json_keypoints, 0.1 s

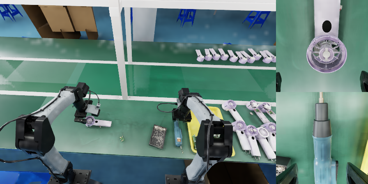R 329 -300 76, -1 1 -100, -6 -100 -1, 59. L 326 287 95, 2 1 -100, -100 0 -2, 98. Camera -57 -54 832, 63 2 -78, 5 -100 1
{"right": {"points": [330.1, -300.8, 195.6, 331.6, -260.3, 75.9, 327.0, -339.4, 75.3]}, "left": {"points": [322.9, 285.1, 214.6, 266.6, 287.0, 93.3, 384.7, 286.5, 96.0]}}

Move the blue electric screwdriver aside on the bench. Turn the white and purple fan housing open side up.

{"right": {"points": [330.0, -300.7, 195.4, 331.3, -261.2, 75.6, 326.8, -339.0, 75.2]}, "left": {"points": [319.6, 284.2, 213.5, 260.0, 286.2, 93.7, 378.2, 284.7, 93.3]}}
